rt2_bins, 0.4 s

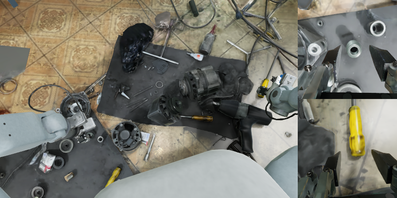R 307 -617 57, 32 -28 -90, -69 -72 -2, 48. L 369 201 69, 4 -21 -98, -99 -17 0, 42. Camera 100 13 1183, 29 -9 -95, -31 -95 0

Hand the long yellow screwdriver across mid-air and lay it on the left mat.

0 139 118 96 129 129 131 132 134 79 201 87 121 99 147
